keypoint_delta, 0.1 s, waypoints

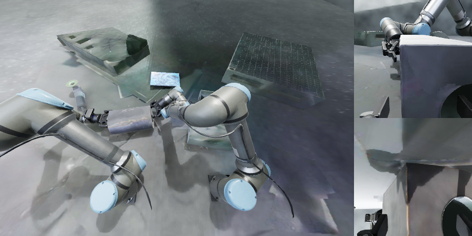R -212 706 417, -77 43 -48, 52 -3 -86, 87. L -469 699 369, 99 9 6, 6 -3 -100, 87. Camera 775, 1 88 47, 100 -1 0

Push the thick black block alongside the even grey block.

R498499499498500505503500497 L501498508493508481506506490
